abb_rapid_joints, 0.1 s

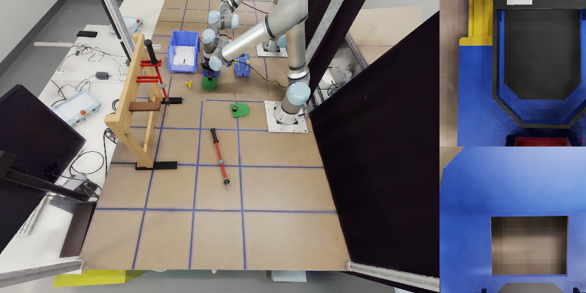R joints 101 -71 116 -136 -91 108, 483 -142 32, 1 0 -100, -99 12 -1, 67. L joints -109 -116 -106 -45 77 78, 500 0 41, -2 -24 -97, -99 12 -1, 35. Camera 453 1085 914, -2 -47 -88, -100 -1 3
T_ROB_R: MoveAbsJ [101.4,-70.8,116.4,-136.4,-90.6,108.3], vmax, fine, tool0;
T_ROB_R: g_MoveTo 67.1;
T_ROB_L: MoveAbsJ [-109.1,-116.2,-106.2,-44.6,76.8,77.7], vmax, fine, tool0;
T_ROB_L: g_MoveTo 35.1;

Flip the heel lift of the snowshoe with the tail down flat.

T_ROB_R: g_MoveTo 32.9;
T_ROB_L: MoveAbsJ [-109.1,-116.4,-106.3,-44.7,76.7,77.7], vmax, fine, tool0;
T_ROB_L: g_MoveTo 35.3;
